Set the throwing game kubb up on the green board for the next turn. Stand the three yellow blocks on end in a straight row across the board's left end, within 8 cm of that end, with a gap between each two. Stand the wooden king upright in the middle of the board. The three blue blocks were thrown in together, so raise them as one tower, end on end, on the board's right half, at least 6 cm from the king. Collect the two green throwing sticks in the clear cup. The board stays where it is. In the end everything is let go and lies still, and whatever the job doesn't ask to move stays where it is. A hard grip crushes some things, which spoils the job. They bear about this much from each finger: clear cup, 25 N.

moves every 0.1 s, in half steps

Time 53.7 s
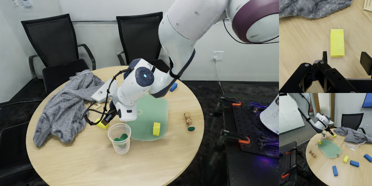C540 R457647382448582524543500590061e562519352

R483520495
R484520496
R487520496
R491516497
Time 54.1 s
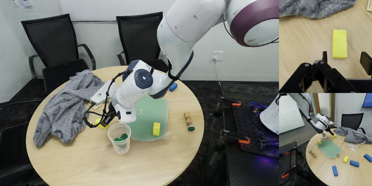C540 R456648381448582524542500591061e561521352

R494510500
R496502501
R499498501
R501496501
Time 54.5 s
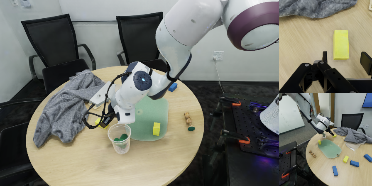C540 R455650381448582524542500591061e561523352

R503496500
R504496499
R504496499
R504498499
R504496499
R504498499
R504498499
R493518504e495512514
R472556515e482550533
